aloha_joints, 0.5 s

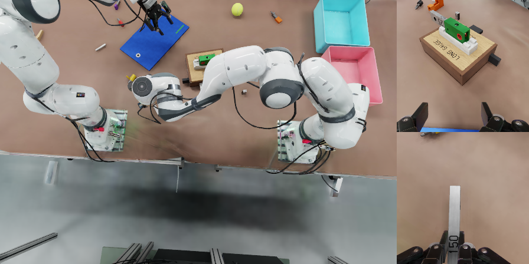R joints 70 56 22 -69 -37 128 71, 111 262 63, 19 13 -97, 54 -84 -1, 15. L joints 4 20 -24 -115 -37 119 125, 473 207 170, -35 -57 -74, -85 52 0, 73. Camera -246 9 1035, 22 1 -98, 6 -100 0
[0.070, 0.349, -0.414, -2.006, -0.653, 2.070, 2.173, 0.86, 1.224, 0.974, 0.381, -1.203, -0.643, 2.225, 1.235, 0.17]

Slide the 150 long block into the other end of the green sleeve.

[0.047, 0.541, -0.403, -1.741, -0.509, 1.920, 2.191, 0.87, 1.163, 0.883, 0.355, -1.257, -0.541, 2.142, 1.531, 0.00]
